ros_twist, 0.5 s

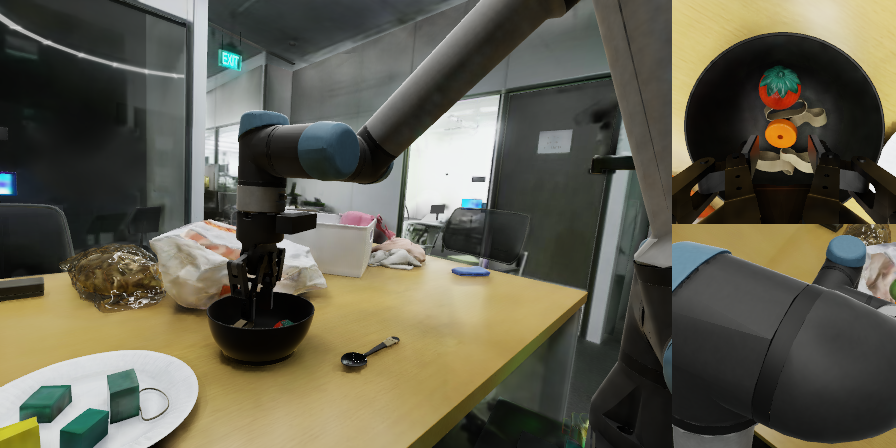R 513 163 71, 0 0 -100, -34 94 0, 44. Camera 95 492 276, 62 -77 -12, -77 -63 7

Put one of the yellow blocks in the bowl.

twist: {linear: {x: -0.001, y: 0.000, z: 0.056}, angular: {x: 0.00, y: 0.00, z: 0.00}}
gripper: {position: 0.044}
